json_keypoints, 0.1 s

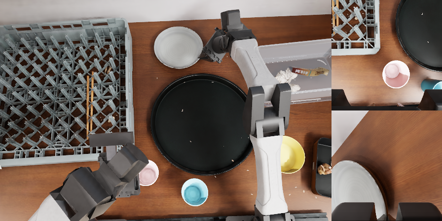R 585 -112 26, 47 31 -83, -43 -74 -52, 4. L 119 123 183, 39 -9 -92, 0 -100 10, 37. Camera 37 17 902, 36 1 -93, -3 -100 -2
{"right": {"points": [528.6, -149.2, 125.2, 589.6, -103.1, 32.0, 579.4, -120.5, 19.7]}, "left": {"points": [73.0, 133.3, 293.3, 119.3, 94.2, 185.9, 119.1, 150.9, 180.2]}}

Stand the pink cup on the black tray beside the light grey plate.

{"right": {"points": [522.6, -143.1, 137.5, 576.8, -98.9, 39.5, 567.6, -113.7, 29.8]}, "left": {"points": [73.3, 132.6, 282.9, 117.3, 98.7, 172.8, 116.5, 155.4, 169.7]}}
